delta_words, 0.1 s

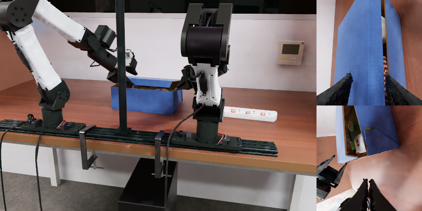R 80 241 956, -61 53 60, 37 85 -38, 0. L -100 231 1060, 71 62 33, -24 66 -71, 44. Camera 367, 0 31 95, 100 -1 0

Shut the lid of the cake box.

R left 3 up 9 away 2 tipaway 1 ccw 1 L right 5 down 2 away 4 tipaway 0 close 1
